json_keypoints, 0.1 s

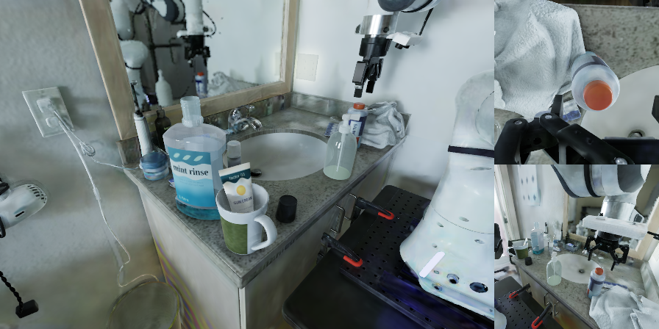R 328 -278 181, -2 2 -100, 1 100 2, 88. Camera 49 535 379, 61 -61 -50, -71 -70 -1
{"arm": {"points": [330.9, -280.1, 300.5, 327.9, -331.3, 179.4, 329.0, -223.7, 181.7]}}

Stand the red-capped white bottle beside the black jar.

{"arm": {"points": [335.3, -281.2, 300.5, 334.4, -334.8, 180.4, 336.3, -227.2, 180.6]}}
